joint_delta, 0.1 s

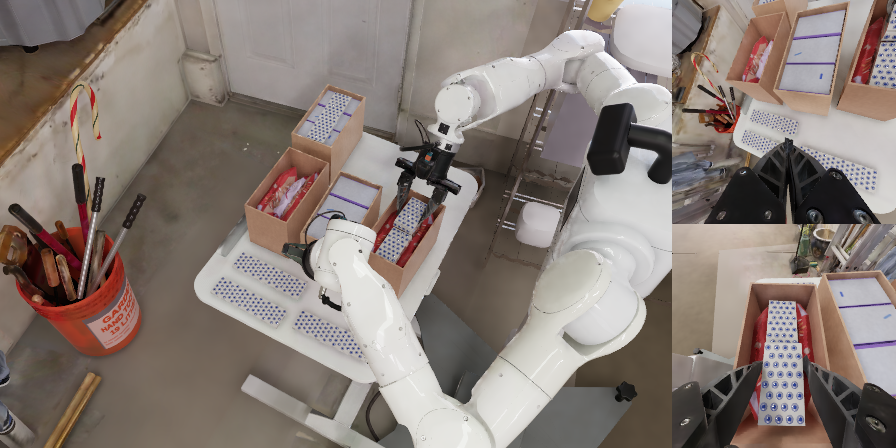R joints -30 -31 21 -120 37 48 44, 346 -24 147, 7 59 -80, 100 -9 2, 45. L joints 54 -31 -64 -112 5 46 -75, 456 214 207, 41 -31 -86, -90 -28 -33, 0. Camera 144 737 1211, 26 -51 -82, -89 -45 0

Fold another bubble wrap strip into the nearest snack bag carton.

R487507490507491483497488 L345489645515561489357500
